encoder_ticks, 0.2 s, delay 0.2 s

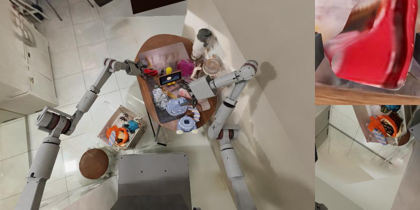R joints 160 -92 -81 -76 49 136 84, 510 -137 265, 0 64 -77, -72 -53 -44, 78. L joints -161 -90 -33 39 102 63 40, 765 7 62, 24 -60 -76, -92 -39 2, 69. Camera 284 -37 958, 27 -1 -96, -3 -100 0
3874,1006,1121,1182,2603,3598,3001,78,210,1028,1673,2496,3204,2763,2504,69

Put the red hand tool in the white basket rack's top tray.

3874,1006,1121,1182,2603,3598,3001,78,210,1057,1648,2562,3238,2798,2461,28
